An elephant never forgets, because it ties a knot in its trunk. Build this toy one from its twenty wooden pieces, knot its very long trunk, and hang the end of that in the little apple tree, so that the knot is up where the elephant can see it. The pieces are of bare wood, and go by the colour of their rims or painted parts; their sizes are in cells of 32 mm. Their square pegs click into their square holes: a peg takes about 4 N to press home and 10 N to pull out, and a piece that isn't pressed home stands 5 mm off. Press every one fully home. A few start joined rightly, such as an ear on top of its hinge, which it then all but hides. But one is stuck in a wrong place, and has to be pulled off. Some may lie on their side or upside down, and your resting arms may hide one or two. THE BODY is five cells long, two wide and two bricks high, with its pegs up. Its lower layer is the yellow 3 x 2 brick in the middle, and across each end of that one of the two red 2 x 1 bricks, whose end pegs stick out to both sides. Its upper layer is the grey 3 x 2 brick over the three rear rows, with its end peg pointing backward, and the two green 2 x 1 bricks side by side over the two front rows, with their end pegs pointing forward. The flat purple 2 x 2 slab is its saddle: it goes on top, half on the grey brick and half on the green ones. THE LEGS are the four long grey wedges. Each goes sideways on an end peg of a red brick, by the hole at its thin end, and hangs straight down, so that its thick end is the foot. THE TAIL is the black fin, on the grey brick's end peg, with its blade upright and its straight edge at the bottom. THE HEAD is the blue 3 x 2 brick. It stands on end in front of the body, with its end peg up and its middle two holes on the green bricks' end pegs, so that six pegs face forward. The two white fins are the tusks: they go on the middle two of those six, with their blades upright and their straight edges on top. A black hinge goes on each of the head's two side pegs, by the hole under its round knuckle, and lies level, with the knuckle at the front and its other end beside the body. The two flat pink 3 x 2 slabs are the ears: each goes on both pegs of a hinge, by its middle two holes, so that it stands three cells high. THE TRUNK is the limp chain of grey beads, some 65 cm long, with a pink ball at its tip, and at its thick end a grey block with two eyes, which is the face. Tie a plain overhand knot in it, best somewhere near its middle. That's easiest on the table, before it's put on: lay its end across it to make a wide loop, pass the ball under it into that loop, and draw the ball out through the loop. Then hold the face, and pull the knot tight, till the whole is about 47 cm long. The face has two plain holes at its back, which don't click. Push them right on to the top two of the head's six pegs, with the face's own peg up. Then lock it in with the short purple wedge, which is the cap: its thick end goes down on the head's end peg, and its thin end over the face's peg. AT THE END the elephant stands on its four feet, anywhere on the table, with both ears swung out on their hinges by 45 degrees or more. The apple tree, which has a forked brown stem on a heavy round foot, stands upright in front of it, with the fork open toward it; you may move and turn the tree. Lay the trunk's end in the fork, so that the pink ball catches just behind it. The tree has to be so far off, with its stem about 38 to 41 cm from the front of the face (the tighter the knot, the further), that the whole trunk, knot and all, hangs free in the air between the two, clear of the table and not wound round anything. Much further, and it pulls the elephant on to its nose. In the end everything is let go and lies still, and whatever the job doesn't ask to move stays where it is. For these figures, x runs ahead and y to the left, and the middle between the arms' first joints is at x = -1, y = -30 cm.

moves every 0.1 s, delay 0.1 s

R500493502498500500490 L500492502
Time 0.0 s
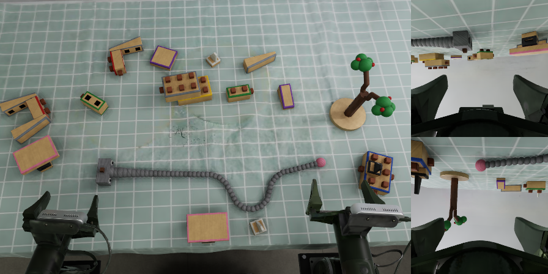C567 R570684303504528596400505503100 L423691296504540591400495507100

R500486503496500500490 L501485504498500500500
R500470511492500501495 L502467513497500500500
R501457519489500501500 L503453521496500500500
R502455529487501502500 L505446532496500499500
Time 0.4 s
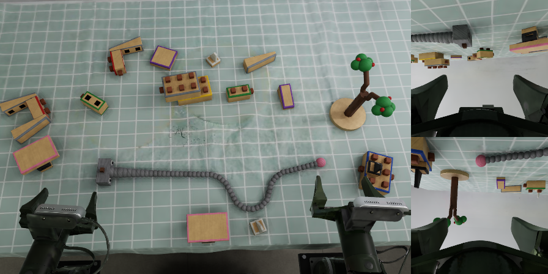C567 R570677306504535594400505503091 L423683298504545589400495507100

R503460535487502503500 L507445539496500499500
R505477528489505507500 L514454538497501494500
R507491520491508510500 L520462534498501490500
R506499511494507509500 L518475524499501490500
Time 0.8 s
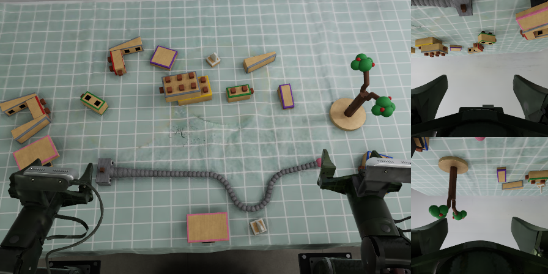C567 R570667314504545589400500505091 L426669309506549587400499508100

R508504506495509511500 L523478519499501486500
R510505503496511513500 L530478516499502483500
R508505502497510512500 L528481513499501484500
R507505502498511513500 L531480512498501483500
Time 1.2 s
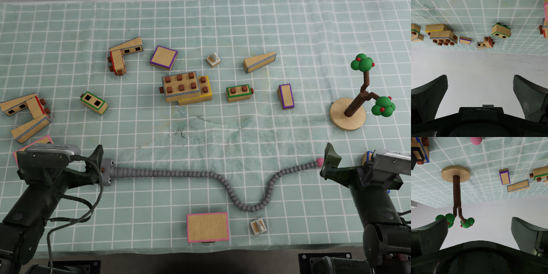C567 R572668316508551586402489515091 L433663315515549586401513509100

R508506503498512514500 L534479512497502482500
R508505502498510512500 L530482511498502484500
R509505502498510511500 L532483509496502484500
R508506502498511513500 L537482508495502482500
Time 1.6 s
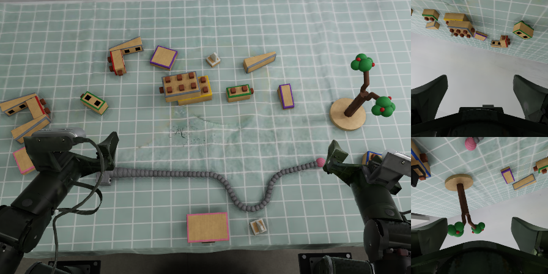C567 R575670316510555583408474528091 L443657319525549584405531511100

R507505502498510512500 L534483507496502483500
R507505501498511513500 L535484506495502484500
R508505501498512513500 L539484505494502483500
R507505502498511512500 L536485504494502484500
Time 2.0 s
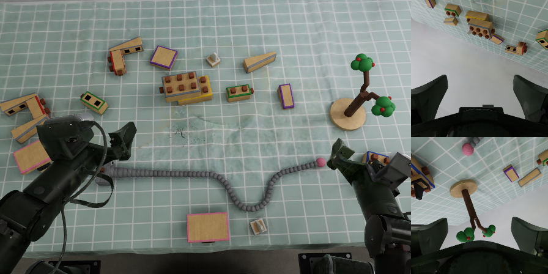C567 R577672316512558581414465538091 L453653321535548581412546510100

R508505502499512512500 L537485502494502484500
R508505501499512512500 L541485501493503485500
R508505501499511511500 L539485500493502485500
R509505500498511511500 L540485499493502485500
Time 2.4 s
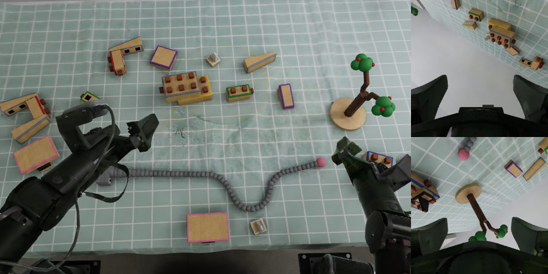C567 R579674316514561578428453550091 L467649322546548575423563507100

R509506500498512512500 L541487497492502485500
R507505501499511512500 L539487496493502486500
R507505501499511512500 L540487494492503486500
R507505501499512512500 L542487493491503486500
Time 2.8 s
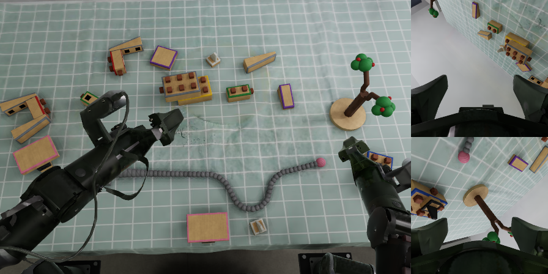C567 R581677315516564575441446559091 L479646321554547570433574501100

R507505501499512512500 L541487492491503487500
R507505500500513513500 L543488489490503486500
R509506499499513512500 L543489486489503486500
R507505500499511511500 L538490487490502488500
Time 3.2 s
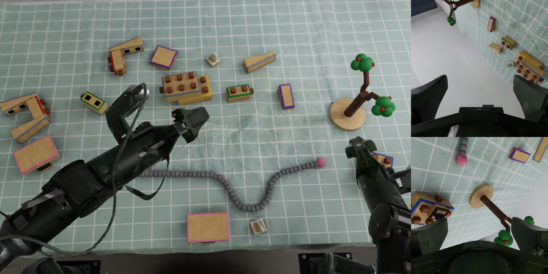C567 R583678315517566573455440566091 L491644319561547564442581496100

R507506500499513513500 L531491489492502490500
R508507500500515515500 L526492491494502492500
R510507499500518516500 L517494494497502495500
R510508499500518517500 L511495496499501496500
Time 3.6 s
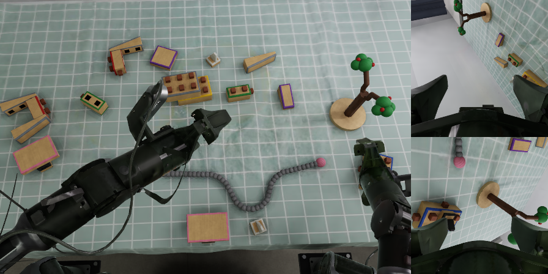C567 R586681314518570569478434572091 L500642316567546559450586489100

R509508498500518517500 L507495498
R509508498500518516500 L506496499
R509508498500519516500 L505496499
R509508498500519517500 L504497499
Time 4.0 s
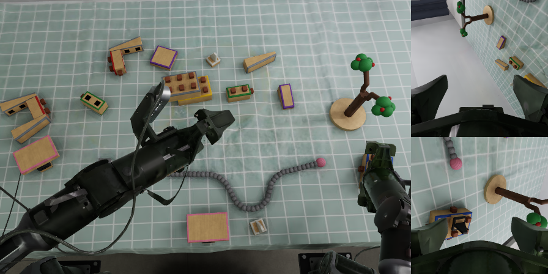C567 R588684313519573565505433574091 L501642315567545558452587488100

R509507498501519517500 L504497499
R509507498501519516500 L504497499
R508507498501519516500 L504497499
R508508498501519516500 L504497499
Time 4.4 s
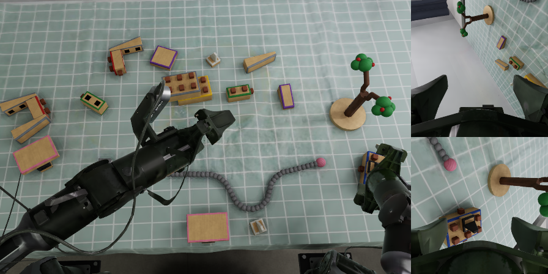C567 R591686312520576561533436569091 L501642315567545558452587488100

R508508498501519516500 L504497499
R508508498501519516500 L503497500
R508507497501520516500 L502498500
R508507497501520516500 L502498500
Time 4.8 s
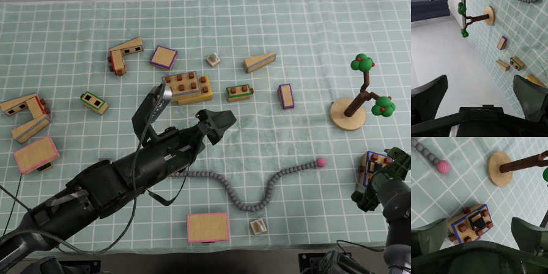C567 R594689311520579558557443559091 L502642315568545558452587489100

R508507497501520516500 L502498500
R507507497501520516500 L502498500
R507507497502520516500 L501498500
R507507497502520516500 L501498500
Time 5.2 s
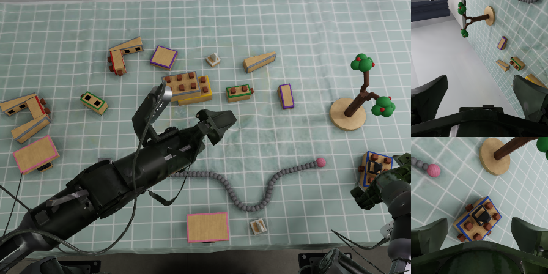C567 R596691310519582555577453543091 L502642315568545558452587489100

R507508497502520516500 L502498500
R506508497502520515500 L501498500
R506507497502520515500 L501498500
R506507496502520516500 L501498500
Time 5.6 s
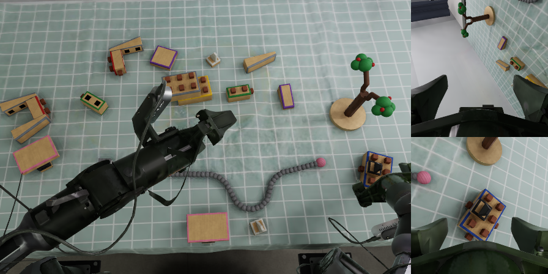C567 R598693308518583553589464526091 L502642315568545558452587489100

R506507496501520515500 L501498500
R506507497502519515500 L501498500
R504505498501514511500 L501498500
R504505498501514511500 L501498500
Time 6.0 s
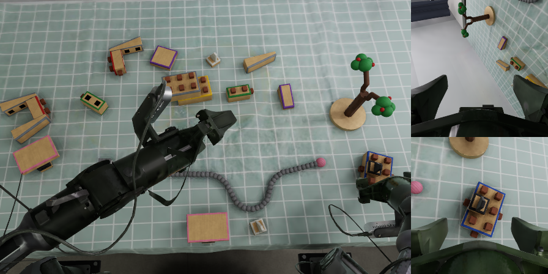C567 R600696307517585550598479503091 L502642315568545558452587489100

R504505498501515512500 L501498500
R504505498501514511500 L501498500
R503504499501511509500
R501502500501507506500
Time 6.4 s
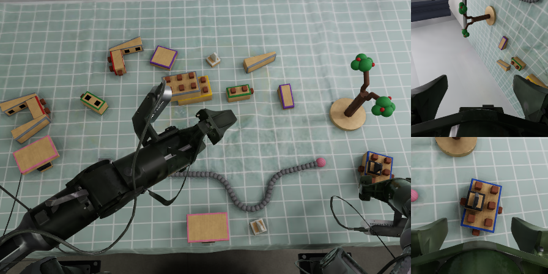C567 R601697306516586549599488489091 L502641315568544558453587489100

R500501500500504504500
R500501500500502503500
hold
hold
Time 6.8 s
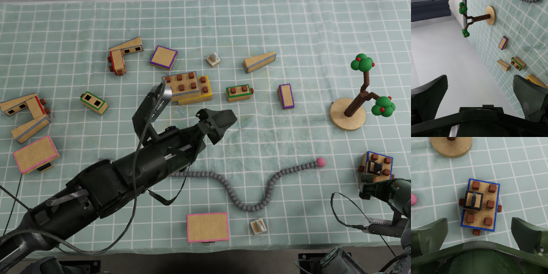C567 R601697306516586549599490486091 L502641315568544558453587489100

hold
hold
hold
R500504502500501502500
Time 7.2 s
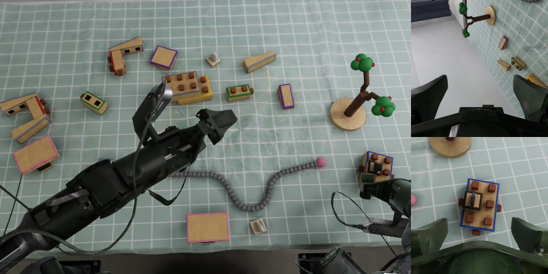C567 R602697306515586549598491485091 L502641315568544558452587489100

R501508503
R502517506501504502500
R502522507502505502500
R501521505501505502500
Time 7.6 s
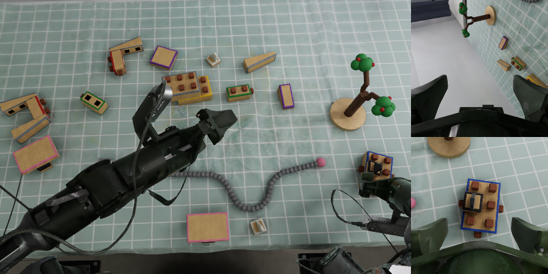C567 R602700307513586549598495482091 L502641315568544558452587489100

R500519503501504502500
R500517502500503501500
R500517501500503501500
R500514500
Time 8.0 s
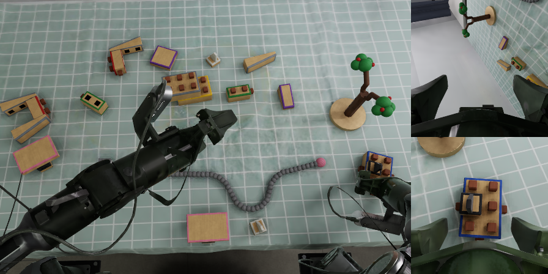C567 R602707309513586549597499477091 L502641315568544558452587489100

R500513500499502501500
R499512500
R498512499499502501500
R498510498
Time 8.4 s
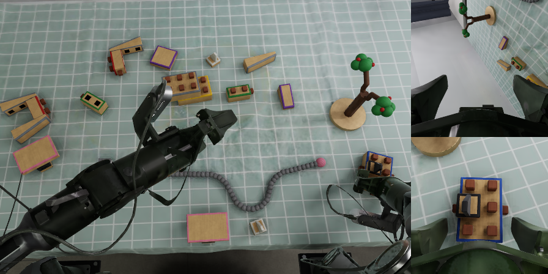C567 R603709310513586549597500475091 L502641315568544558452587489100

R498509498
R498509498499501500500
R497507497
R497506496
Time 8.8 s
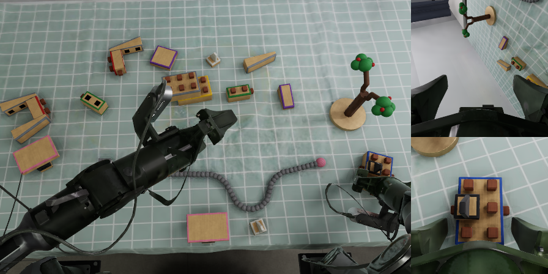C567 R603711311513586550596501473091 L502641315568544558452587489100

R497505496
R497505496
R497504496
R497504496
